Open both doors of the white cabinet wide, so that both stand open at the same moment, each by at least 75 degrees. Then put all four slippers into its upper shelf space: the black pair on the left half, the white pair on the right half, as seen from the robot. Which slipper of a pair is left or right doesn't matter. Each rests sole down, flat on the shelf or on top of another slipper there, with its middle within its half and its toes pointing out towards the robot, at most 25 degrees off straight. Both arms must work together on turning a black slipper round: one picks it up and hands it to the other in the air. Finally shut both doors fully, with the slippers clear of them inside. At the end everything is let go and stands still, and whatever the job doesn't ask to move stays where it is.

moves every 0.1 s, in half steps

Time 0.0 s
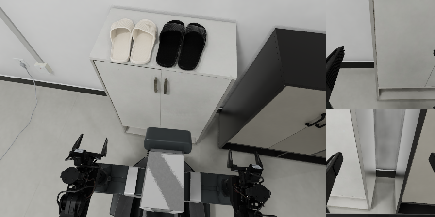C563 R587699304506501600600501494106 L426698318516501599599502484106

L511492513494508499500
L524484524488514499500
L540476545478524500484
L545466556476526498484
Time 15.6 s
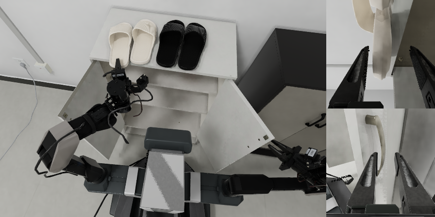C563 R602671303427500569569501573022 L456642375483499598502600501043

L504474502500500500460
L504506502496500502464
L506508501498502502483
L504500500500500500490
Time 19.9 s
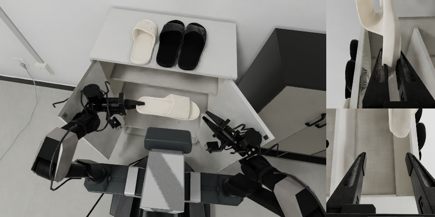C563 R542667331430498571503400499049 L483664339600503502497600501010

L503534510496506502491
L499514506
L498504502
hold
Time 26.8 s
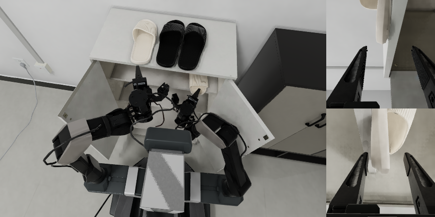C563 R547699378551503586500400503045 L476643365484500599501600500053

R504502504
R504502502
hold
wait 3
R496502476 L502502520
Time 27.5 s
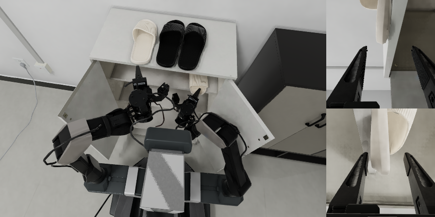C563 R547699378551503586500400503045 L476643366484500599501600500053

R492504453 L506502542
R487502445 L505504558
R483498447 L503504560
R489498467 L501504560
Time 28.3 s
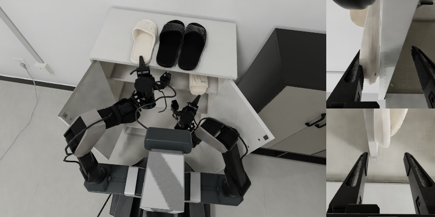C563 R546699369551503586501400503045 L478647381484498599503600502054

R498500496 L495530462
L491522449495498507500
L497522446495500507500
L501484470495500507493
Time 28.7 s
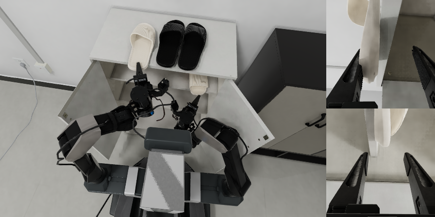C563 R546699369551503586500400503045 L476647372483498598505600502054

L503446494495502509493
L504454504496502504460
L500474502500500498460
L498498500500500500464
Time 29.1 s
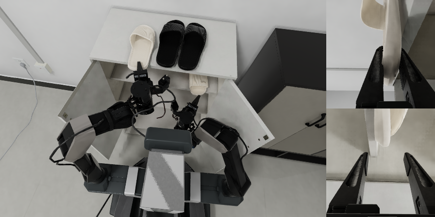C563 R546699369551503586500400503045 L477641372483500599501600500015

L500504500500500500483
L498500500500500500489
L500500500500500500489
L498500500500500500489
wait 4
R495520492496492498500 L498474496
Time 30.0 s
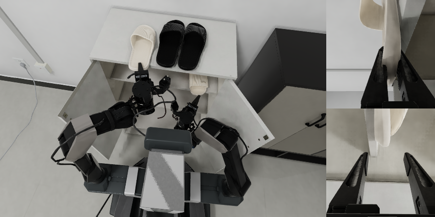C563 R546700368551503586500400503045 L477642372483501599499600499011

R490540483490484497500 L499448494
R488544475488472495500 L493420485504512498490
R489534471488466497500 L488408477505524493490
R495518470490464501500 L481422470505532493490
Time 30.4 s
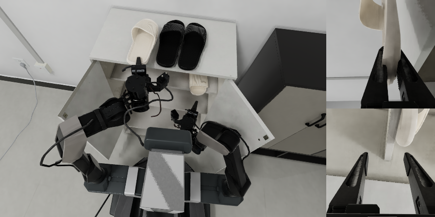C563 R543707364533509594496401511045 L477630370495501600498600499011

R497504470490464503500 L477438470505534493490
R501490468492464505500 L483464471504536496490
R503478468493464507500 L490480475502536498490
R507466467495464507500 L491490473500534500490
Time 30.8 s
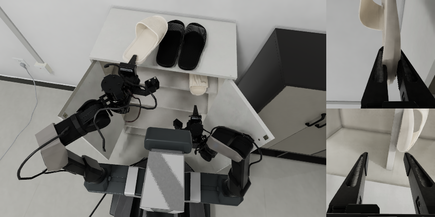C563 R541707358505516599495401516045 L476623364522499598500600501011

R509456467497466508500 L494496474498534500490
R511448467501466510500 L497498472500534498490
R511444465501466512500 L495500472500534498490
R510440461503466512500 L497506472500536498490
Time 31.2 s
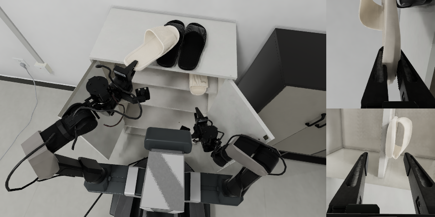C563 R540699351478518596496402518045 L478624358547500588499600500011

R510434459507466511500 L497510472500534498490
R510430457509466511505 L499512470502534498490
R512430457509468511505 L501512470502534498490
R510426453511468511500 L501514472502534498490
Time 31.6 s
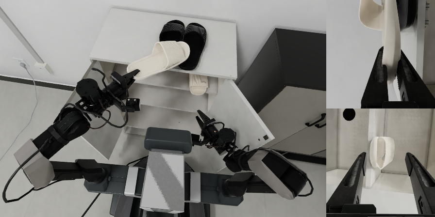C563 R539689342452514587497401514049 L480629351569502572499600499011

R508424453513468511500 L501518472502532498490
R506418451515468511500 L502522474504532496490
R507418449515470511500 L502526474504534496490
R508422451515472511500 L502536478502534498490
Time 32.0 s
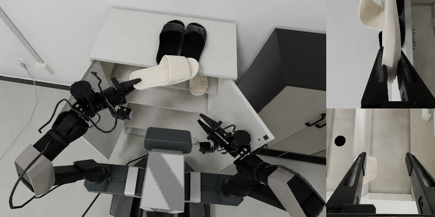C563 R538677331431506573500400507049 L481633345586499551501600501011

R508428455515474509500 L502548482500532500490
R507444465512482505500 L505560488498532500490
R508456473510488503500 L505568491498534502490
R505474486506494503500 L504580498498534504490
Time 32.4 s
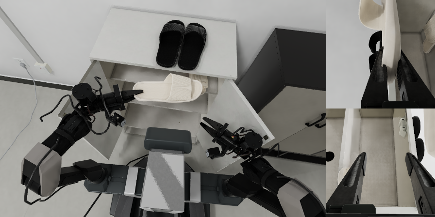C563 R539668324422499563502400501049 L482644340596499527501600501011

R506486497 L502590504498534504490
R502496502 L501590506496530504490
L501584506498526504490
L498568504498520504490
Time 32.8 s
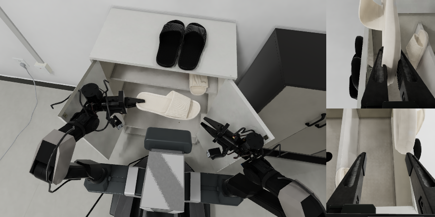C563 R539667324422498563502400500049 L483660339600502506498600500011

L498554504498516502490
L498528504498508502490
L500510504
L500500504
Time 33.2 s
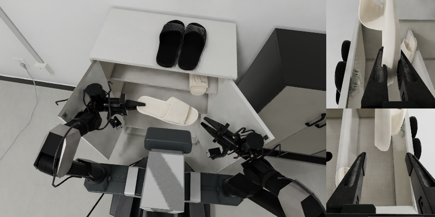C563 R539667324422498563502400500049 L483666339600504500496600498011

L500496502
hold
hold
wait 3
R486500503500494500500
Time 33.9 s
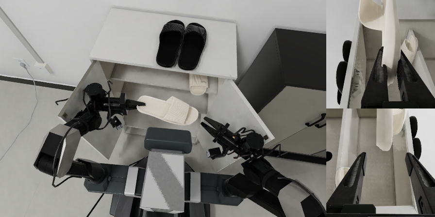C563 R539667324422498563502400500049 L483666339600504500496600498011

R471500509500488500500
R457502512498484498500
R451508513498482498500
R457508508498482498500
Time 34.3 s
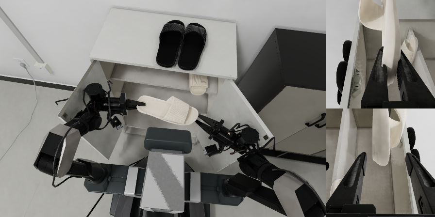C563 R533666326417497556503400499049 L483666339600504500496600499011

R464512505498486498500
R478506502498492500460
R488504499500496500460
R494502499500498498463
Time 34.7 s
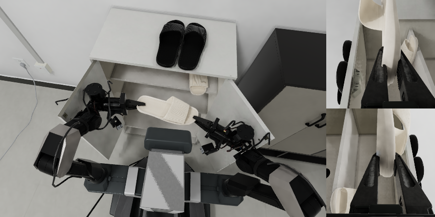C563 R530667327415498552503400500014 L483666339600504500496600499011

R496502496500498498482
R496500496500498500491 L500502500500500500491
R498498496500498500491 L500502500500500500491
R498502498500498500491 L500500500500500498491
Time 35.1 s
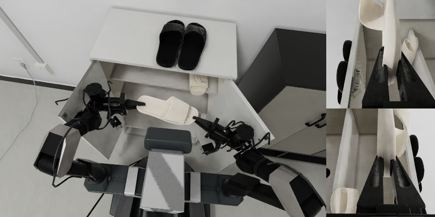C563 R529667327415498552502400499010 L483666339600504500496600499010

hold
hold
hold
hold
hold
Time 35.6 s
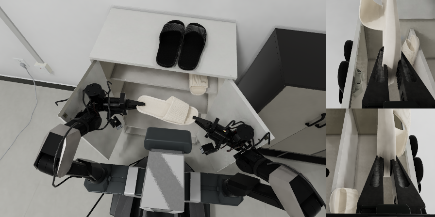C563 R529667327415498552502400499009 L483666339600503500497600499010

L500500500500500500539
L500500500500500500539
L500502500500500500529
R502496502 L500502500500500500510
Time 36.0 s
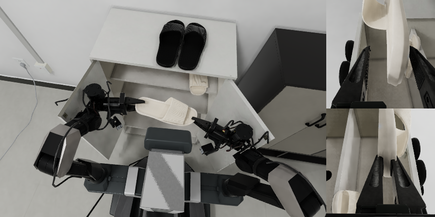C563 R529668327414499551502400501010 L483665339600503500497600501046

R502496502
R502496500
R502496500
L480500506500492502500
L459498514500482500500
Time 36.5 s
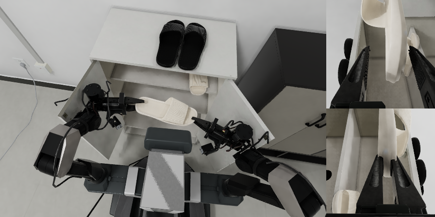C563 R529668327414499551502400501010 L481665340600503503497600500047

L453496516500478500500
L457498512502480500500
R506500524498510500491 L474500506502488500500
R510502545496518498491 L488502501
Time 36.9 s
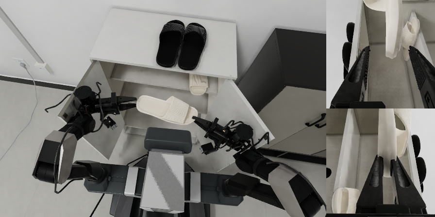C563 R529668328416499554502400500010 L474665342599503513497600501047

R506504564498528498491
R501512576500534496491
R490518571500534496491
R482522566498534496491
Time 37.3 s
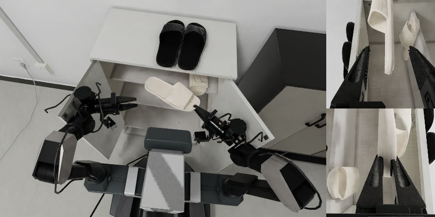C563 R532669342433500574501400500010 L474665342599503514497600501047

R475526559498532496491
R471526555498532498491
R471528551498532498491
R468530547498532498490
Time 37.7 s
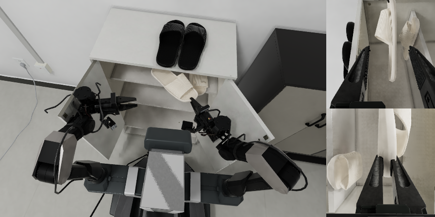C563 R530673353455501589500400501010 L474665342599503514497600501047

R468532543498534498491
R466532541500534498491
R465534537500532498491
R465536535498532498491
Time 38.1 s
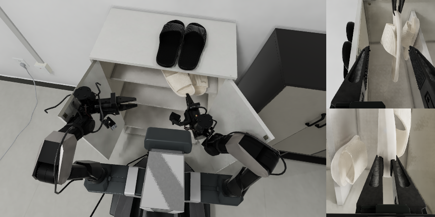C563 R527678361481501598500400501010 L474665342599503514497600501047

R465538531498532498491
R464536527500534498491
R464540523500534496491
R464542519498534496491
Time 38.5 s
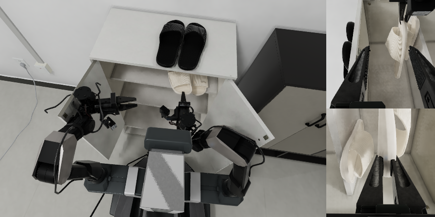C563 R523683366508500600500400500010 L474665342599503514497600501047

R464546519498534498491
R464548521498534498491
R465558537498530498491
R469566553498526498491
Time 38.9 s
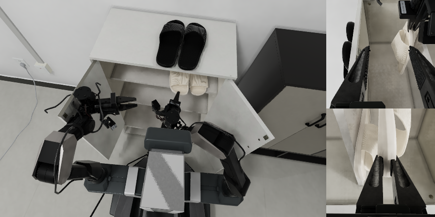C563 R519689371531500595502400500010 L474665342599503514497600501047

R482560562498516496491
R498550564498506496491
R507538552
R508526539
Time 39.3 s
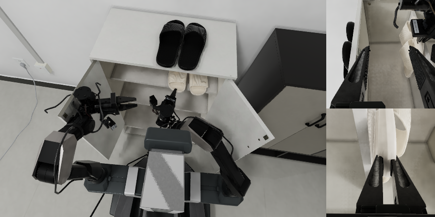C563 R518698380535501594500400501010 L474665342599503514497600501047

R502522524
R501518516
R501510508500500500537
R501504506500500500537
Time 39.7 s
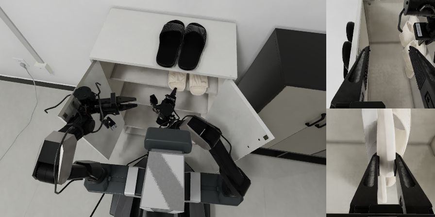C563 R518700382535501594499400501028 L474665342599503514497600501047

R500502504500500500527
R500504504500500498508
R500504504
R500506504
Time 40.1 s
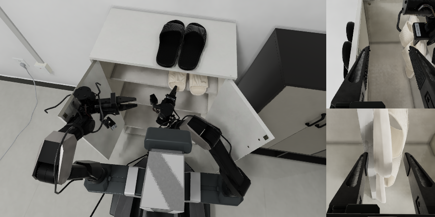C563 R518699383535500594500400500045 L474665342599503514497600501047

R500504504
hold
hold
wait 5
R496504474
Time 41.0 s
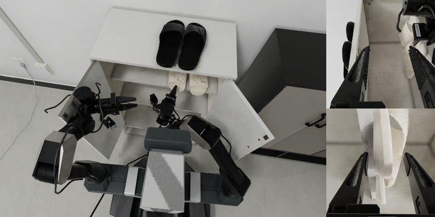C563 R518699383536500593500400500045 L474665342599503514497600501047

R491506451
R496488436496494498500
R500468434492486499500
R511422447492488501505
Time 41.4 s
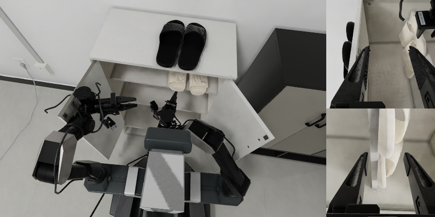C563 R518699373532504595497400505046 L474665342599503514497600501047

R514394457494488503505
R506376459498490504506
R502370458499494506500
R494372454503494508506
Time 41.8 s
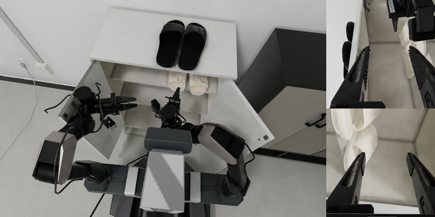C563 R519680367527508596496401510052 L474665342599503514497600501047

R493374450507494507505
R494378454509494507505
R496382460511496505500
R502390476511502505500
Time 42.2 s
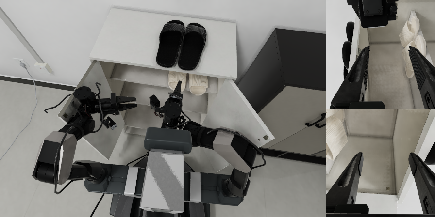C563 R518658360525504597496400505057 L474665342599503514497600501047

R503402486511506507500
R505422491507510505500
R503442490505512506500
R499470492502506504500
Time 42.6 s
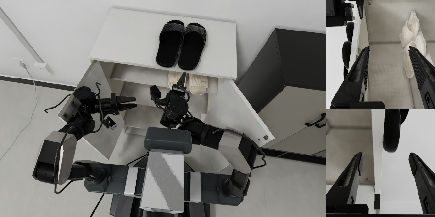C563 R520643359532500595500400500057 L474665342599503514497600501047

R492494497
R494502497
R496502496
R496502496
R496500496
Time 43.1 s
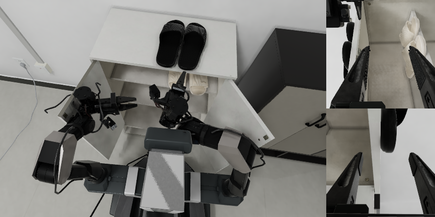C563 R520643358532500595500400500057 L474665342599503514497600501047

R498502496
hold
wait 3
R506502520
R512506541
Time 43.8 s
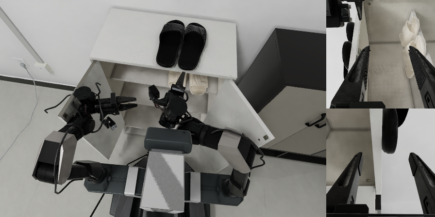C563 R519643359531500595501400500057 L474665342599503514497600501047

R517504557
R522502560
R522502560
R522502560
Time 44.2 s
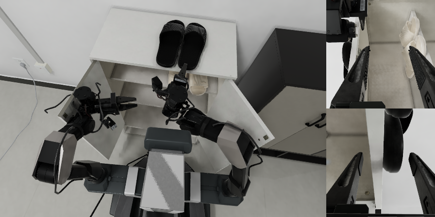C563 R522644369531500595501400500057 L474665342599503514497600501047

R516530541
R510560519
R497552486
R489526465
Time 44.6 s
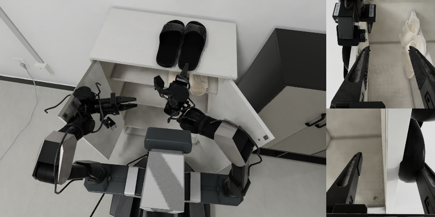C563 R524648371531499595504400497059 L474665342599503514497600501047

R487518451495502494500
R479518446495498492500
R481480468495498492489
R487444491495498494489
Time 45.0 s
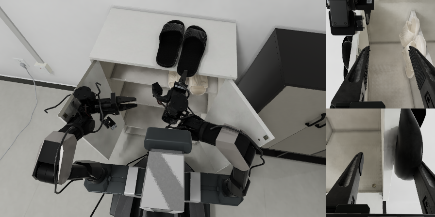C563 R522646364532500595501400500053 L474665342599503514497600501047

R492452503498498496460
R498476502502500502460
R498498502500500500463
R498502502500500498481
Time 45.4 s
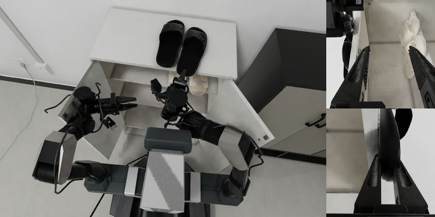C563 R521642364532500595500400501012 L474665342599503514497600501047

R500500500500500500488
R500498500500500502489
R502498500500500500490
R502498500500500500490
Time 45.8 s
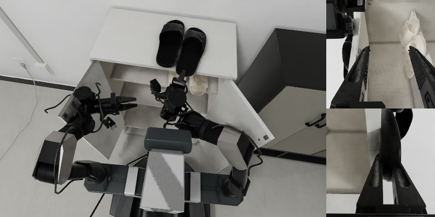C563 R521643365532501595500400501010 L474665342599503514497600501047

hold
hold
hold
hold
R500474498 L509500493500494500500
